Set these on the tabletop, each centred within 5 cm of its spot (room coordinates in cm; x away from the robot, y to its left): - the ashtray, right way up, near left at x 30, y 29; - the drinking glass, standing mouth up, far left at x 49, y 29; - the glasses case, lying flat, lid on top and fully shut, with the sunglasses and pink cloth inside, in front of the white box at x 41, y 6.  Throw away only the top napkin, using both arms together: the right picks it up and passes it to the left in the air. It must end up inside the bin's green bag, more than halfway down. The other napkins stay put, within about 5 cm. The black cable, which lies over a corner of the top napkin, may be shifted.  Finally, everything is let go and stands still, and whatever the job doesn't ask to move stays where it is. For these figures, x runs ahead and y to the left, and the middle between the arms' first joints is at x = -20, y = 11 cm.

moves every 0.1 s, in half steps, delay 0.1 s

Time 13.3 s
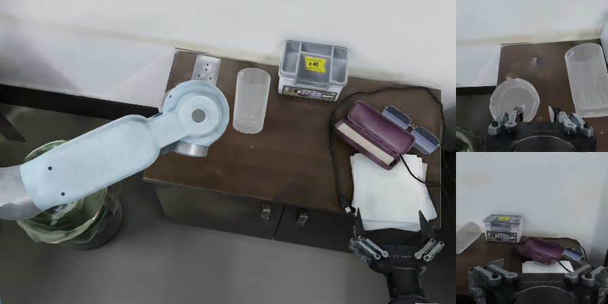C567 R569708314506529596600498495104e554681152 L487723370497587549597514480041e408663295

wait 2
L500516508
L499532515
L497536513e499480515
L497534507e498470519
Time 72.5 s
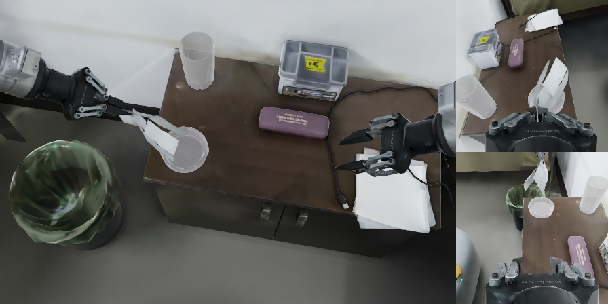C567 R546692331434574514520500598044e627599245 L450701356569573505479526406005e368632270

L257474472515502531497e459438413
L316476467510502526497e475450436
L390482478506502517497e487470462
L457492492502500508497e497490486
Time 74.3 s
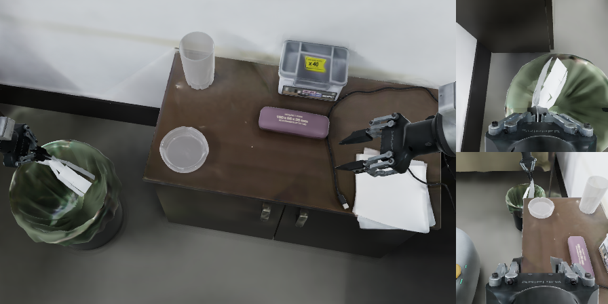C567 R546692331434574514520500598044e627599245 L400766358527595513485517403004e374644273

L467718463505514546497e589596547
L473676473510524545497e593590536
L487634487515528538498e585576523
L500596498515528529498e573562514
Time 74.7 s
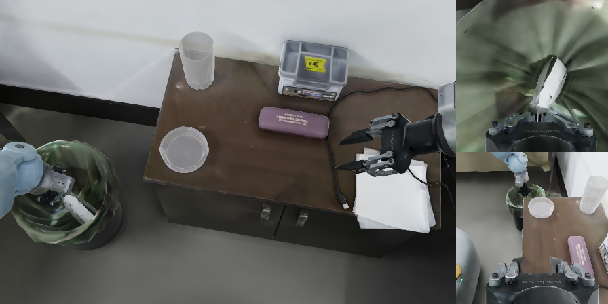C567 R546692331434574514520500598044e627599245 L397807353499598519467517407004e391662283

L503562503511524522498e557546507
L503534505507516513498e536526504
L496512501503506505498e515510501
L490502500
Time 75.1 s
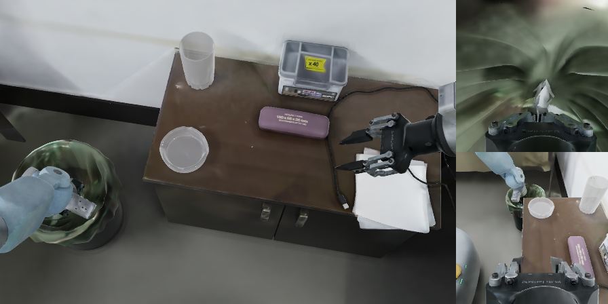C567 R546692331434574514520500598044e627599245 L399819354490596527452519414004e402671285

L494500499
L496502499
L498502499
L495502497
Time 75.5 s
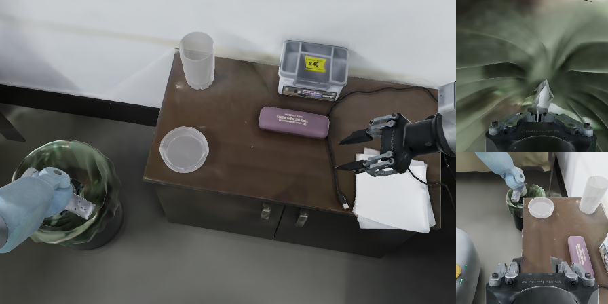C567 R546692331434574514520500598044e627599245 L398819354489596527452519414004e402671285

hold
hold
hold
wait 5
L500500500500500500540
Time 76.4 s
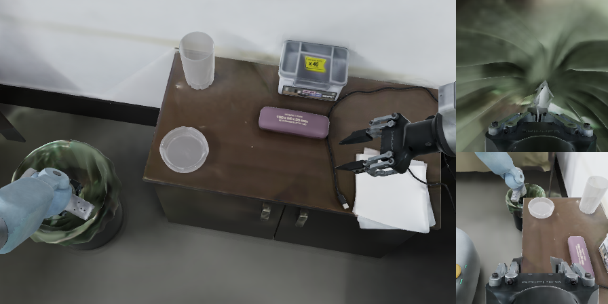C567 R546692331434574514520500598044e627599245 L397819354489596527452519414004e402671284

L500500500500500500540
L500500502500500500537
L502498501500500500518
L502498501500500500508
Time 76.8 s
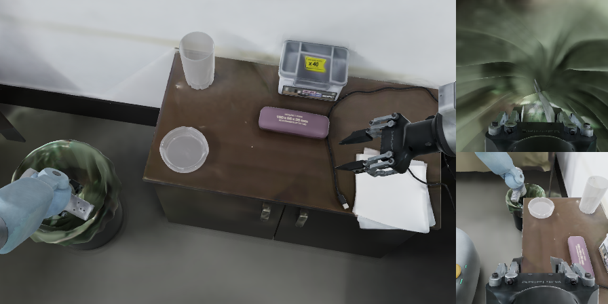C567 R546692331434574514520500598044e627599245 L397819354489596527452519414046e402671284

hold
hold
hold
hold
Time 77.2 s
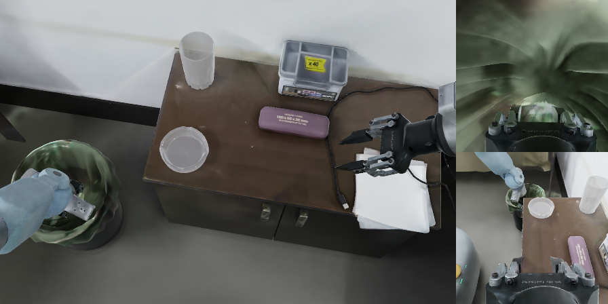C567 R546692331434574514520500598044e627599245 L398819354489596527452519415051e401670284

L501452498
L503404493
L514382497
L529386493
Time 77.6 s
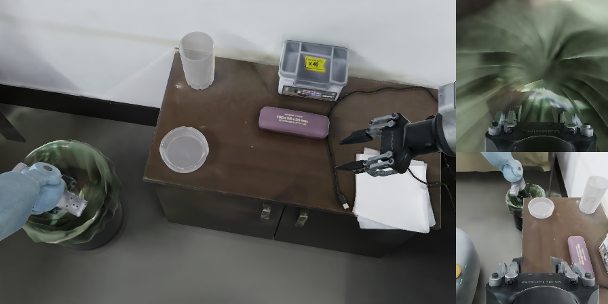C567 R546692331434574514520500598044e627599245 L394807353487595527453518414051e391660283

L532388488
L522384491
L519384492
L519384494
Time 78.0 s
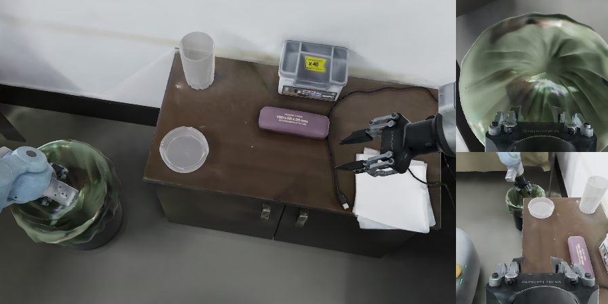C567 R546692331434574514520500598044e627599245 L397783351488596527452518414051e377644279

L517384494
L518382496
L516430500
L513476505
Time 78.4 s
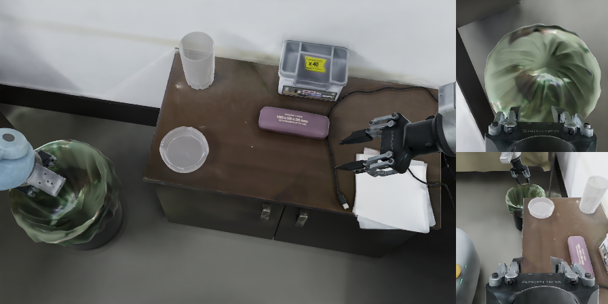C567 R546692331434574514520500598044e627599245 L398761349488596527452518414051e369632272

L506500499
hold
hold
hold
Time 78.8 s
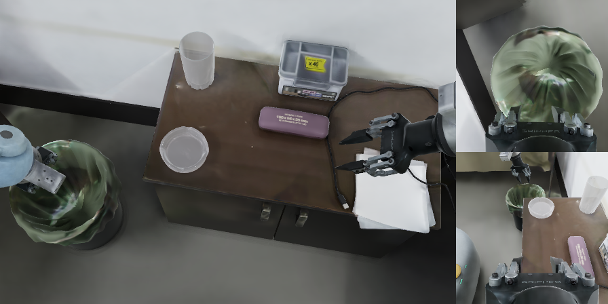C567 R546692331434574514520500598044e627599245 L399760349489596527452519414051e368631271

hold
hold
hold
hold
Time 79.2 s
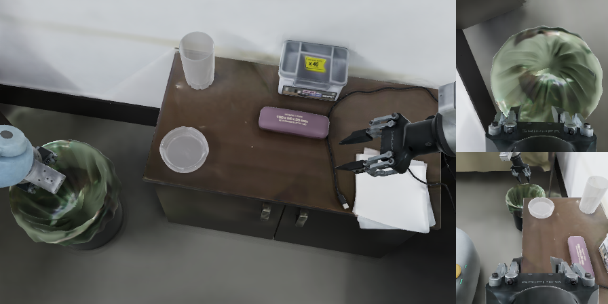C567 R546692331434574514520500598044e627599245 L399760349489596527452519414051e368631271

hold
hold
hold
hold
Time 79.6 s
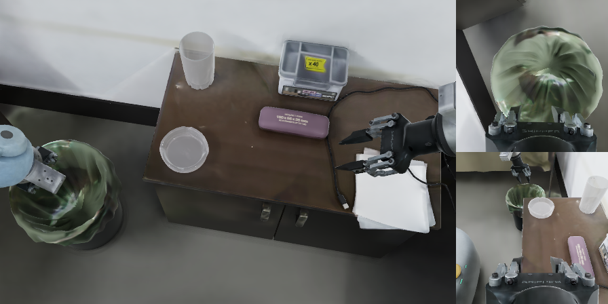C567 R546692331434574514520500598044e627599245 L399760349489596527452519414051e368631271

hold
hold
hold
hold
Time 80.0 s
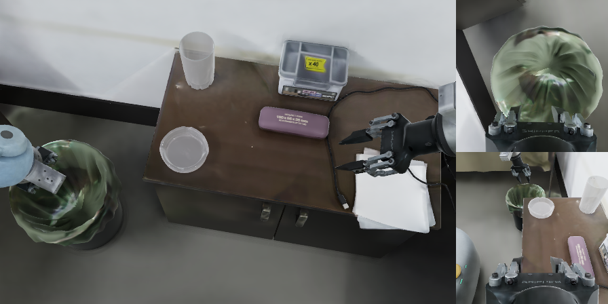C567 R546692331434574514520500598044e627599245 L399760349489596527452519414051e368631271

done
